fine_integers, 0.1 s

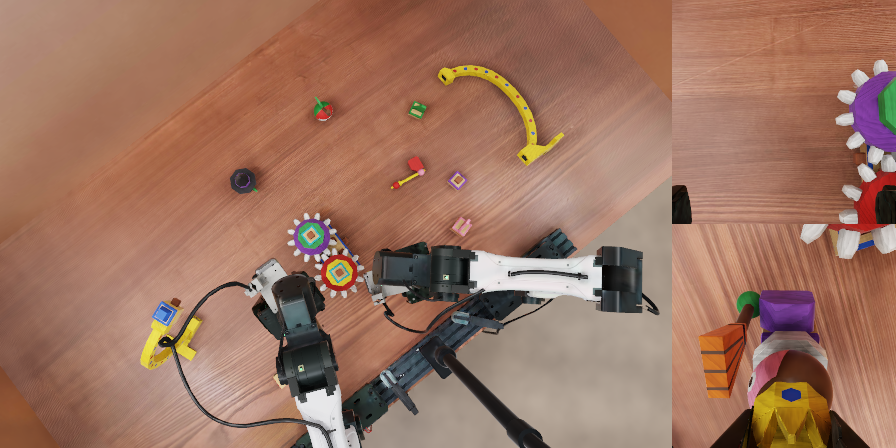R 176 -44 146, 9 14 -99, 94 -35 4, 29. L 299 160 222, 53 -1 -85, -4 -100 -2, 67. Camera 253 65 1273, 7 -6 -100, -61 -79 0
17636,-4389,14561,-25132,-17576,-2468,2859,29919,15991,22223,-30097,708,-8717,6667

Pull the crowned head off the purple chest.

17365,-7222,16871,-26097,-12627,-3845,0,28827,14254,23716,-27821,5991,-10986,5556
